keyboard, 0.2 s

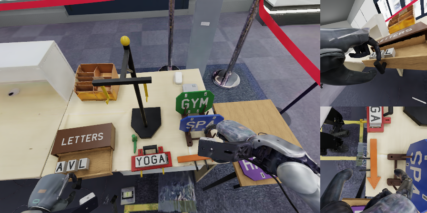R 155 468 174, -32 95 -1, -10 -2 99, 76, tips 72 60 133, 64 161 132, 38 110 68, 21 117 74, -1 120 70. L -333 583 63, -2 98 22, 13 22 -97, 28, tips 54 -104 133, 42 -143 136, 17 -115 74, -1 -124 83, -22 -128 77. Camera 638, -3 82 58, 100 3 0

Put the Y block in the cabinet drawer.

R> z2 L> d1 f1 z6 thumb 0 1 1
